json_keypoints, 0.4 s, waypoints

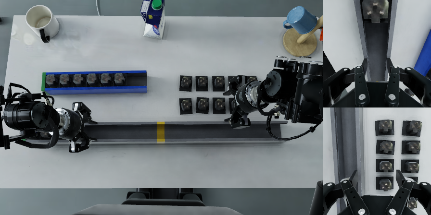R 339 -209 88, 3 25 -97, 100 -1 3, 78. L 274 195 78, 0 -31 -95, 100 -2 1, 47. Camera 149 -1 904, 23 -1 -97, -1 -100 1
{"right": {"points": [336.1, -239.0, 204.0, 290.5, -208.7, 86.5, 388.3, -210.0, 89.0]}, "left": {"points": [273.7, 232.3, 191.9, 306.9, 194.7, 77.9, 240.2, 196.1, 77.5]}}

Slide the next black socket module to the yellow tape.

{"right": {"points": [277.1, -156.9, 195.2, 228.5, -125.3, 79.1, 326.9, -126.1, 79.4]}, "left": {"points": [274.4, 308.3, 190.2, 307.5, 271.1, 76.1, 241.4, 271.8, 75.9]}}
